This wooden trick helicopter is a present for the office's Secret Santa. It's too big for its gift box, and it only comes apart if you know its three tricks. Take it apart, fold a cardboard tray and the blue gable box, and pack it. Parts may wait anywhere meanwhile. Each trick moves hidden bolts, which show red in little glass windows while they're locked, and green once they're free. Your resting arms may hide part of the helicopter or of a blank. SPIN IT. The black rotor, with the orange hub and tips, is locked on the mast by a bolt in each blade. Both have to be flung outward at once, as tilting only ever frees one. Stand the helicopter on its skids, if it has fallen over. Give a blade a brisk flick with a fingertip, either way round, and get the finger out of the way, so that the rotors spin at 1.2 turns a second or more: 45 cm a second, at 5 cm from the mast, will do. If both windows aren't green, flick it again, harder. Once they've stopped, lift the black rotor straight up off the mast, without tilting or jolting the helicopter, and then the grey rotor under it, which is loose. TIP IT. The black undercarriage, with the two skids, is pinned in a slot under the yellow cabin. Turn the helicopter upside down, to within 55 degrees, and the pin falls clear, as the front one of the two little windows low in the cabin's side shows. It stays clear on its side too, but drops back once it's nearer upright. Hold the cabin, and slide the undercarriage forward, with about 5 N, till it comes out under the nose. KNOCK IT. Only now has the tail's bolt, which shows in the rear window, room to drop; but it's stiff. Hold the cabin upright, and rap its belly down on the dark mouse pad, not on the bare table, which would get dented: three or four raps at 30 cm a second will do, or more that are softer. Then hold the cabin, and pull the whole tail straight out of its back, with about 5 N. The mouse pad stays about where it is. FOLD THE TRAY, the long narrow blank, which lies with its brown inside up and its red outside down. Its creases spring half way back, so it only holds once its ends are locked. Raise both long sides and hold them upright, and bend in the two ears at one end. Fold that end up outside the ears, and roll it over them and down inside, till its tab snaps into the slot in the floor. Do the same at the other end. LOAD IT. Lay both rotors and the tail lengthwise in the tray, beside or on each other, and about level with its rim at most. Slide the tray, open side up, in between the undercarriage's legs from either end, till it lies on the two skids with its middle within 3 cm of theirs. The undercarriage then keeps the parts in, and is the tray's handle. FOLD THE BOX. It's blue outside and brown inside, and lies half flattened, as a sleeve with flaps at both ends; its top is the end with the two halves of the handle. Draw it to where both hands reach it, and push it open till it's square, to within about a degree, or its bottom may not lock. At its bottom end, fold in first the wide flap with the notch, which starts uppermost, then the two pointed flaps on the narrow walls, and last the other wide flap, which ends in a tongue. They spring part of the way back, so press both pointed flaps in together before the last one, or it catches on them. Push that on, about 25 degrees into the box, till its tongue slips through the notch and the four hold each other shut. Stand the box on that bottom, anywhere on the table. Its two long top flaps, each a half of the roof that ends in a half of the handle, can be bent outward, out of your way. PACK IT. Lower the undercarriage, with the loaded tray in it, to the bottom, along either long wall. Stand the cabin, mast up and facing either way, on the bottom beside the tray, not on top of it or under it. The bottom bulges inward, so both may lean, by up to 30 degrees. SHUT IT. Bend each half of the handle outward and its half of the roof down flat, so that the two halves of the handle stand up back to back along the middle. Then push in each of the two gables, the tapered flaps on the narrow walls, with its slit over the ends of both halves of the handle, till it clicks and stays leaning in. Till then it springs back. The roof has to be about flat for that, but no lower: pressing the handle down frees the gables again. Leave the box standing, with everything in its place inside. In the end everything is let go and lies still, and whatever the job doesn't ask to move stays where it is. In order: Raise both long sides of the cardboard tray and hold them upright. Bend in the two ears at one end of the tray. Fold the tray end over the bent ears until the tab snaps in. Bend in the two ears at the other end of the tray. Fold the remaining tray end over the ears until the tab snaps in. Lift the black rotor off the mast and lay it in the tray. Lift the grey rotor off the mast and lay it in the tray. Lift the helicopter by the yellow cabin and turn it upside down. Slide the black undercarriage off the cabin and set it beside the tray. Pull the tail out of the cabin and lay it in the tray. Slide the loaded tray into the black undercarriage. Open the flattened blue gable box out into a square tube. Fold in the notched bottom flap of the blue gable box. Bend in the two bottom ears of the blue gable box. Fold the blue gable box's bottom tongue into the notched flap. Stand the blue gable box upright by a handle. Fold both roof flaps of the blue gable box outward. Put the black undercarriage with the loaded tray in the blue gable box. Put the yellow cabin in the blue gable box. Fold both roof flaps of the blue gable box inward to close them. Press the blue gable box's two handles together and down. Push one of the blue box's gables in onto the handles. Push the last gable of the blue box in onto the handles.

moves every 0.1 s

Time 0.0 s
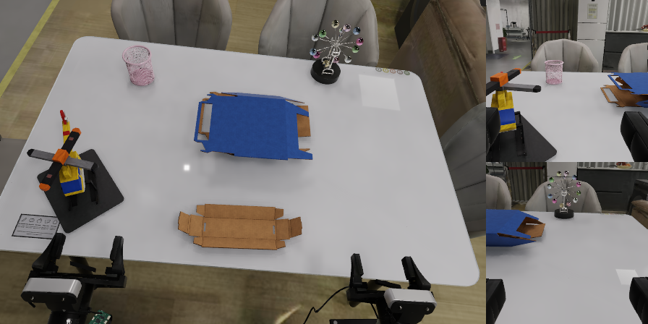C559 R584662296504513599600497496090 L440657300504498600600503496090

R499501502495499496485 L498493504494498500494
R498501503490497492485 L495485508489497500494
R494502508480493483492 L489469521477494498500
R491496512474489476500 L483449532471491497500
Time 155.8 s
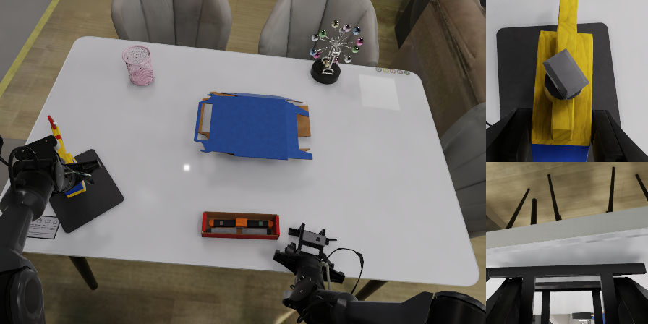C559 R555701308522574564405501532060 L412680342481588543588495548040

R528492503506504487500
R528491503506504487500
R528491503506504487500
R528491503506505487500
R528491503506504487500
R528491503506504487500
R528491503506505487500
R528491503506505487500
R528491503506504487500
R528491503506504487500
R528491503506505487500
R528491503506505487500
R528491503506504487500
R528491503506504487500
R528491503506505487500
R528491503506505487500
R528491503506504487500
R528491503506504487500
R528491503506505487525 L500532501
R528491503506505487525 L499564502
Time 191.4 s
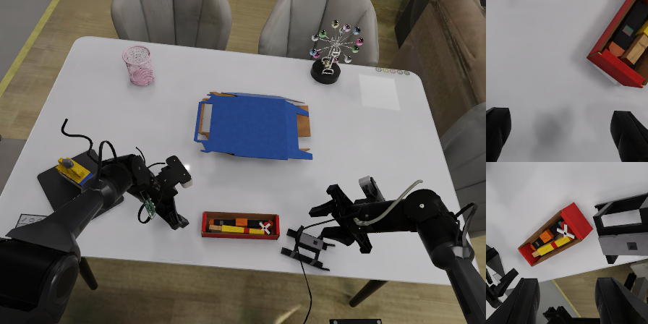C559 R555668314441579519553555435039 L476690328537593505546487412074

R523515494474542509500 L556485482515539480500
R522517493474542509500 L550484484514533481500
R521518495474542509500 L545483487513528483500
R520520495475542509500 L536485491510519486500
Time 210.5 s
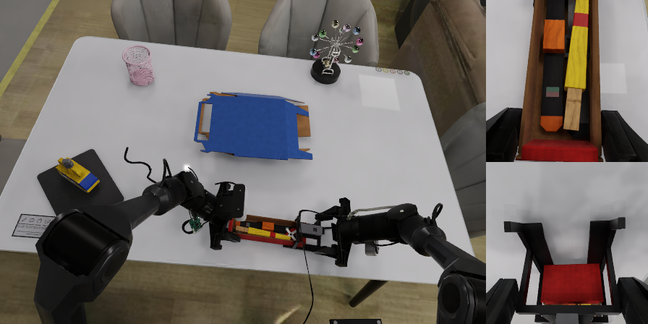C559 R561695317442580514479502402069 L512697322560580494487502401054

L503501506501507501500
L503501505500506501500
L504503502500504501500
L505505500
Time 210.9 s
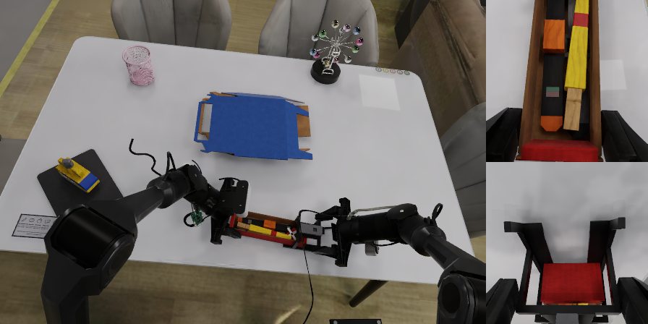C559 R561695317442580514479502402069 L513697324559580491482503402054

L507505497500500501500
L509504495500498501500
L509504495
L509504496
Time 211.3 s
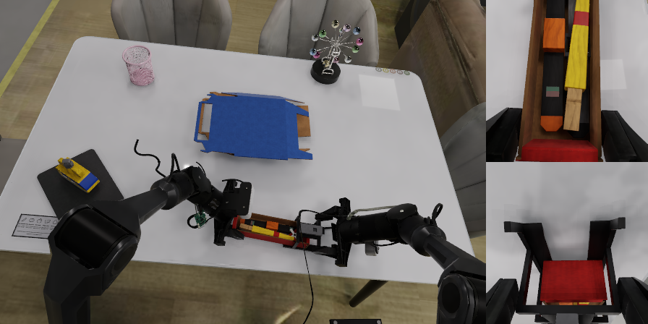C559 R561695317442580514479502402069 L515698324559581492482503402054

L509503496500497500500
L511503496
L509503497
L509502497
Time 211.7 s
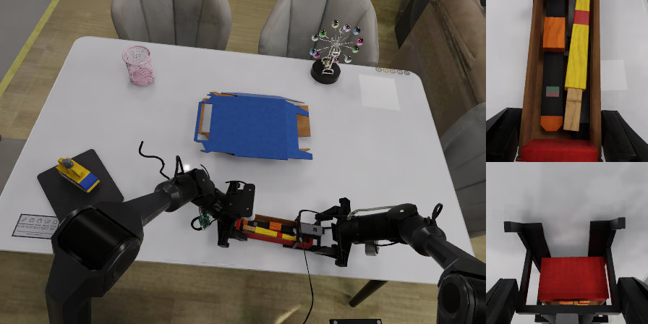C559 R561695317442580514479502402069 L517698323559581492483503401054

L510502497
L512501497
L511501498
L511501498
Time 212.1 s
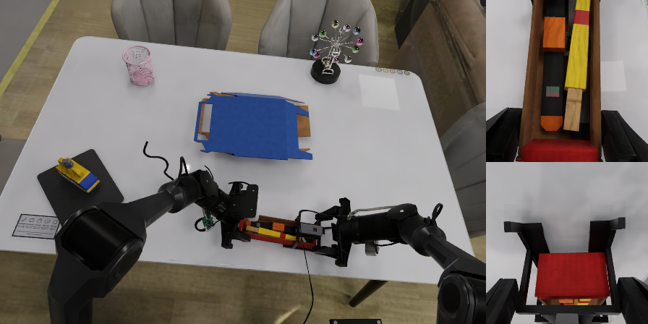C559 R561695317442580514479502402069 L519698322559581492484502401054

L512501498
L513501498500499499500
L513501498
L513501498
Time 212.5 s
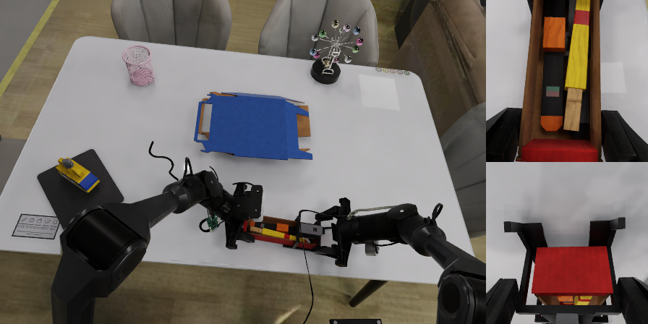C559 R561695317442580514479502402069 L522698322559580492484502401054

L513501498
L510501498
L510501498
L511501499
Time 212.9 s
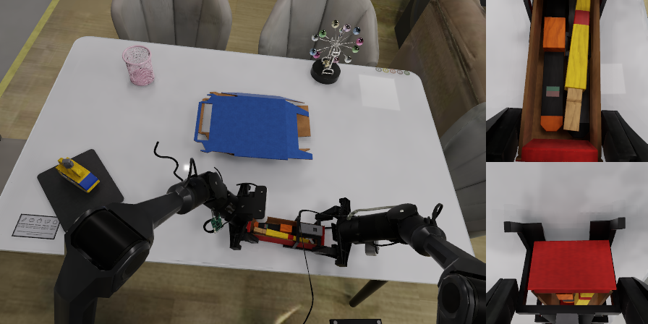C559 R561695317442580514479502402069 L524698322559580492484502401054

L513501499
L513501498
L513501498
L512501499
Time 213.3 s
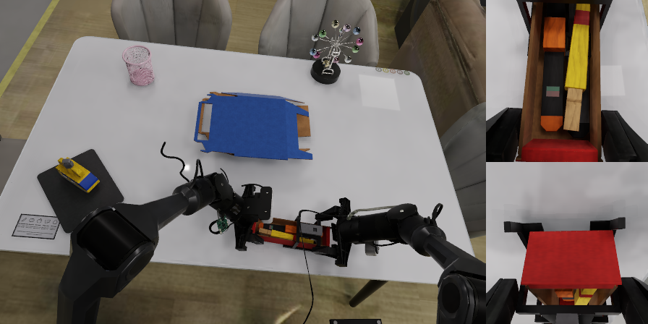C559 R561695317442580514479502402069 L527698321560580491484501401054

L511501499
L512501499501499499500
L513501498
L513501498
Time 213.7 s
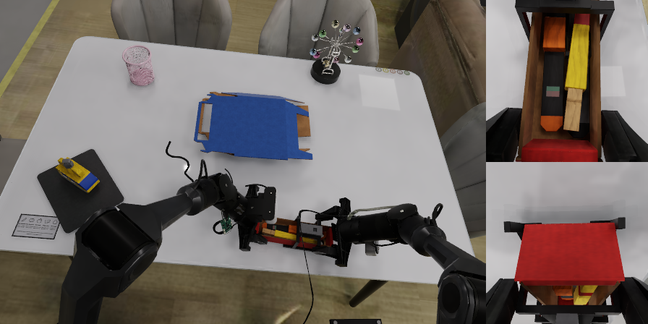C559 R561695317442580514479502402069 L530698321560580491484502401054

L514502498
L514502498
L512502498
L511502498
